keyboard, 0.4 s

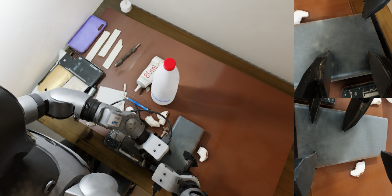R 98 679 22, -8 82 57, 44 -49 76, 80. L 55 719 43, 59 62 -51, -66 1 -75, 46. Camera 755, 1 95 32, 100 -1 0

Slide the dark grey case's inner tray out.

R> a9 s6 i3 e1 l2
